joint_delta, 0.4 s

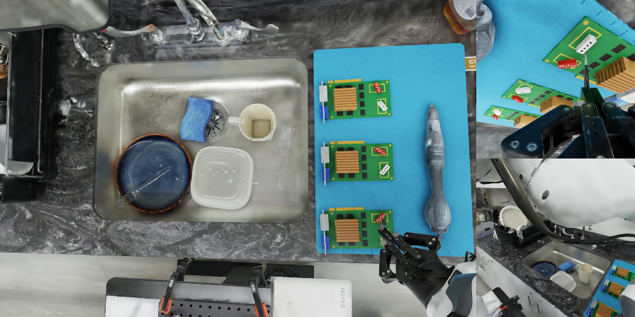R joints -39 16 -24 -127 54 118 -137, 354 -383 70, 51 38 -77, -59 80 1, 4. Camera 444 -185 865, 8 13 -99, 2 -99 -13

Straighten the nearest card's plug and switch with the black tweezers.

R511473501489490505522496
